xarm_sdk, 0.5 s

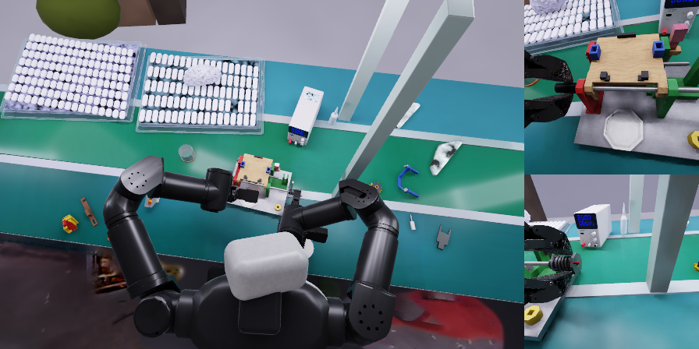R 429 -118 106, 81 -14 -57, -56 10 -82, 27. L 482 154 106, 51 -1 -86, -85 14 -50, 18. Camera 49 -5 1389, 34 2 -94, 5 -100 0
right.set_servo_cartesian([429.3, -117.8, 106.0, -125.0, 0.0, -100.0])
right.set_gripper_position(244)
left.set_servo_cartesian([481.8, 153.9, 106.0, -149.9, 3.7, -97.4])
left.set_gripper_position(164)

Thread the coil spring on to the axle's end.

right.set_servo_cartesian([433.4, -95.4, 106.1, -124.9, 0.1, -99.9])
right.set_gripper_position(0)
left.set_servo_cartesian([481.8, 153.7, 106.1, -149.9, 3.7, -97.3])
left.set_gripper_position(0)
